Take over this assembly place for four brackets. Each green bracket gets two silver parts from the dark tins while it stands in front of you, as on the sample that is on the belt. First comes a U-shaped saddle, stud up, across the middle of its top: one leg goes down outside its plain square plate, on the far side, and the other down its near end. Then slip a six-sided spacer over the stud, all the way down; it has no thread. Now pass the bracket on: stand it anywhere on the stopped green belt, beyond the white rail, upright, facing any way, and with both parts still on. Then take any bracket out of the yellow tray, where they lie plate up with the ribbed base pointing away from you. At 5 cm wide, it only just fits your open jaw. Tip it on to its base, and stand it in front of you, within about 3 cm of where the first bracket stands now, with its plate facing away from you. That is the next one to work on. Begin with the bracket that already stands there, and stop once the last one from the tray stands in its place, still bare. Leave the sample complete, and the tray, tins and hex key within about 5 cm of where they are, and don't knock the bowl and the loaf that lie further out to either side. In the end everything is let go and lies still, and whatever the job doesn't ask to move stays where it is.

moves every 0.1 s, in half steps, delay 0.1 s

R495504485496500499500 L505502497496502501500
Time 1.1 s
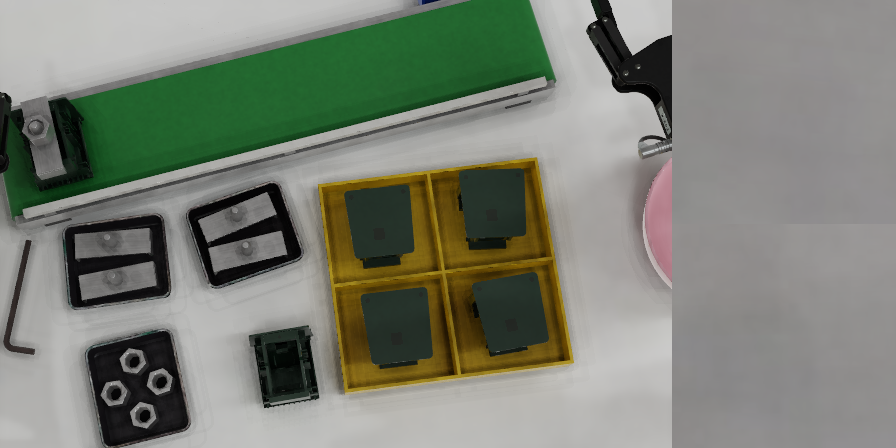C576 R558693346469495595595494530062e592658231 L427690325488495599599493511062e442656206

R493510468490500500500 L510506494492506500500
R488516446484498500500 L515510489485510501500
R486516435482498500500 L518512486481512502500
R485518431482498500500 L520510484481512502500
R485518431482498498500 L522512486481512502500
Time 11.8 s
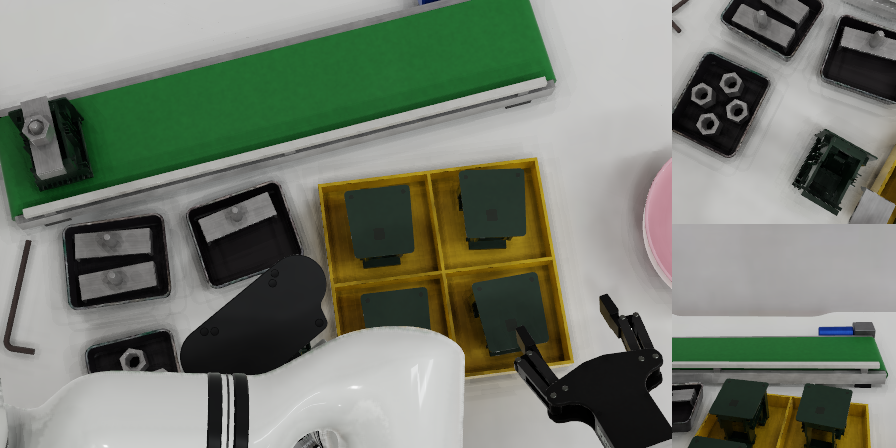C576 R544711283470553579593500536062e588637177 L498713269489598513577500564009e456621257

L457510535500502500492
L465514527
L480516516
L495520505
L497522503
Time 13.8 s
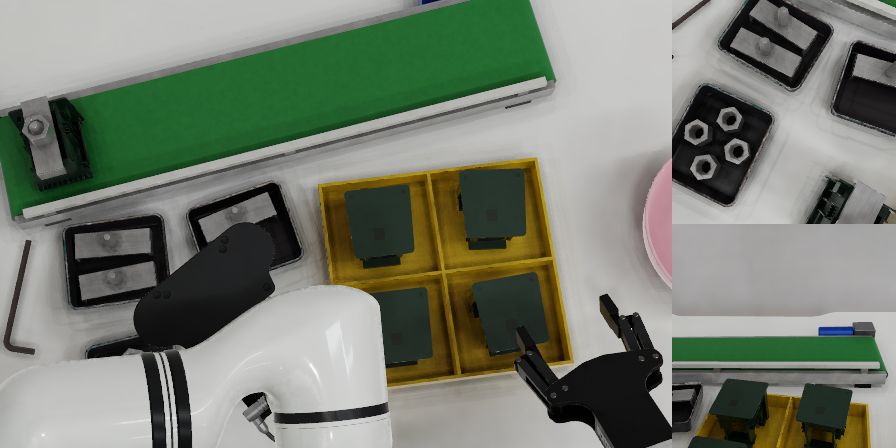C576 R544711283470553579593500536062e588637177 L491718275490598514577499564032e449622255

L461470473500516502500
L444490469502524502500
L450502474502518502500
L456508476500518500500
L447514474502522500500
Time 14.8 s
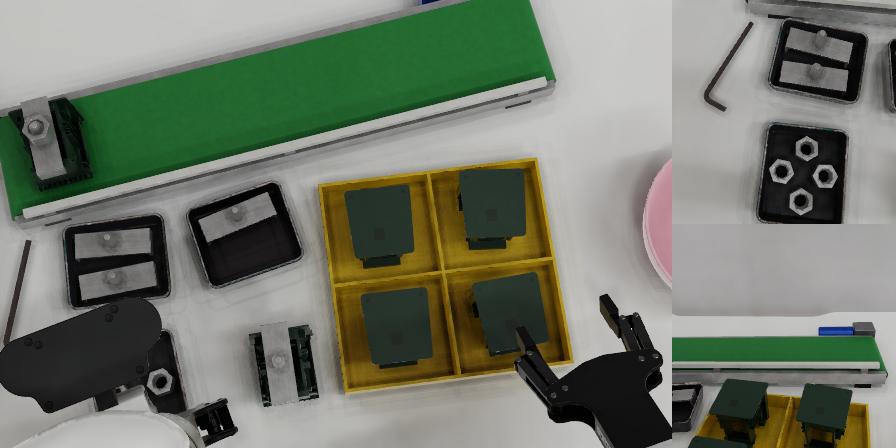C576 R544711283470553579593500536062e588637177 L470717263493598519594499535032e425618245

L474504490502506500500
L484506490500506500500
L488504491500506500500e482518471
L487502493500506500500e481522467
L484504490
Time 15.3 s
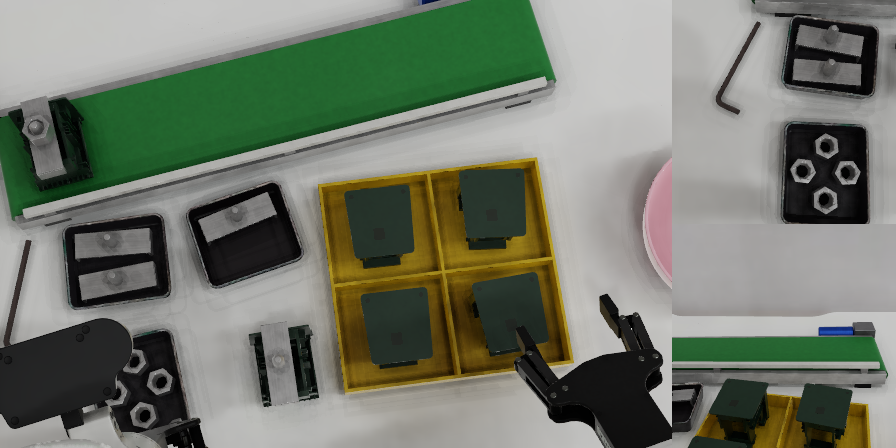C576 R544711283470553579593500536062e588637177 L465718261495598520596499529032e419620239

L483502494502504502500
L487502495
L495502495e490508481
Le493510484
hold
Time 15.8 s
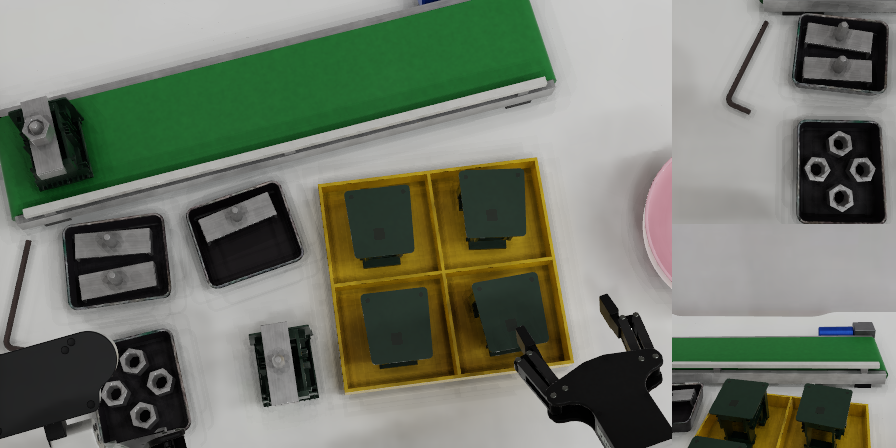C576 R544711283470553579593500536062e588637177 L462719260494598521596500527032e417622234

hold
hold
L496508507
L495518513
L492536525
L491552531e505528485
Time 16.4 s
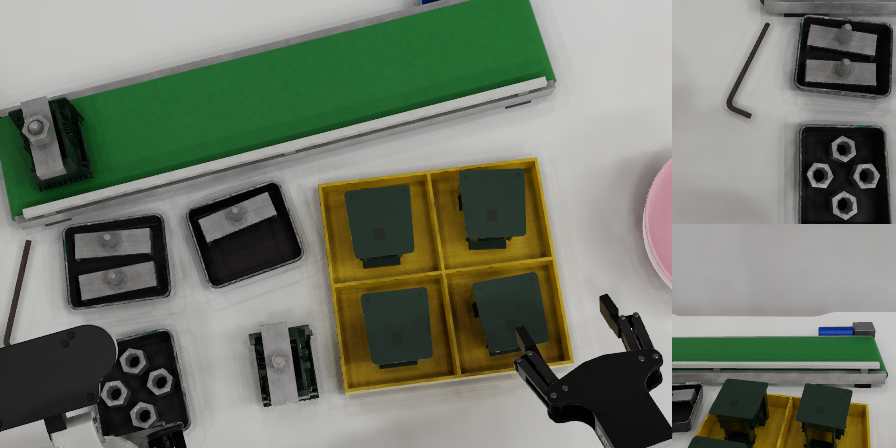C576 R544711283470553579593500536062e588637177 L462722261494598521596500527032e417624234

L492554525e509534479
L496548516498498498500
L501540506
L498534502
L500524498e507526479
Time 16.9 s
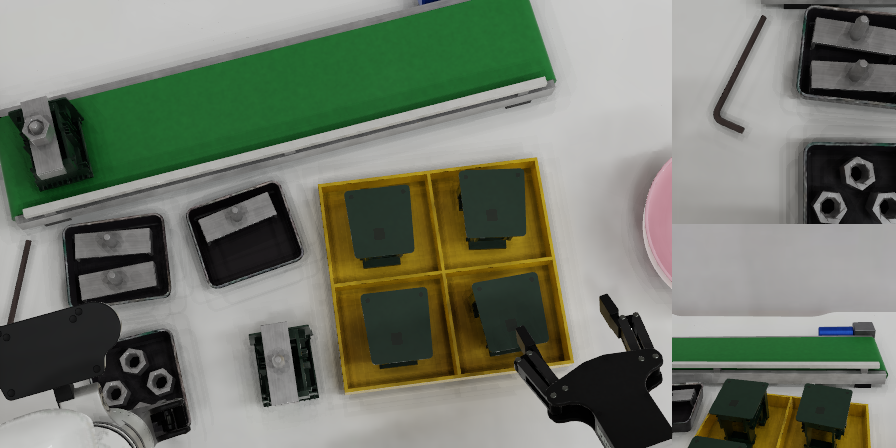C576 R544711283470553579593500536062e588637177 L460733266494598520596500526032e419630231

L502516500e505524479
L500508498500498500468
L496504499500498500468
L496502501500500500480
L498500502500500500482
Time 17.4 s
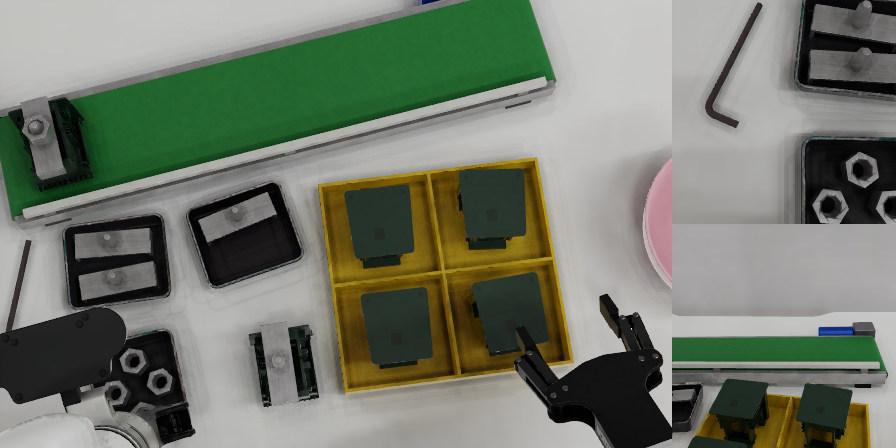C576 R544711283470553579593500536062e588637177 L461736266495598521597499526019e420633228

L498500500500498502482
L498500500500498502482
L498488500
L500476500
L515444499
